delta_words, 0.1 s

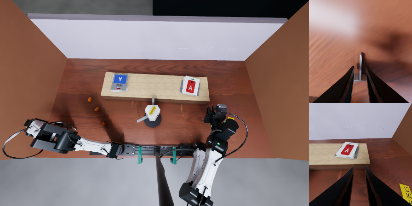R 349 690 219, 6 37 93, 100 -1 -6, 27. L -598 870 98, 0 100 1, -76 0 65, 24. Camera 896, 1 94 34, 100 -1 0

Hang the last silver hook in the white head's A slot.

R right 0 open 1 L right 12 down 15 near 1 tipright 2 close 1
